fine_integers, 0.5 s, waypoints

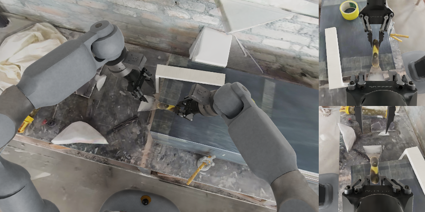R 482 -65 341, 8 50 -86, 99 -17 0, 22. L 497 34 398, -7 -42 -91, -99 17 0, 56. Camera 177 -73 1327, 29 7 -95, 22 -97 0
48166,-6456,34080,-20909,-17686,-5688,2234,49674,3412,39797,17948,-21251,3976,5558

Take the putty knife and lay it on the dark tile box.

51015,-20015,29228,-20396,-13195,-10754,0,49674,3412,39795,17943,-21254,3959,5590
